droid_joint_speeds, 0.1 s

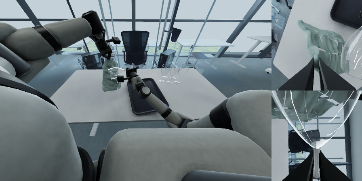R joints -7 8 -44 -114 -87 20 -21, 586 120 240, 88 47 0, 0 0 100, 9. L joints -72 52 -47 -99 8 64 -60, 606 247 322, 42 -2 -91, -78 -52 -35, 8. Torso joints 593. Base. Camera 65 59 547, 69 -1 -72, -1 -100 0

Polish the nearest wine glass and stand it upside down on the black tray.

[0.00, 0.00, 0.00, 0.00, 0.00, 0.00, 0.00, 1.00, 0.00, 0.00, 0.00, 0.00, 0.00, 0.00, 0.00, 1.00, 0.000, 0.000, 0.000, 0.00]
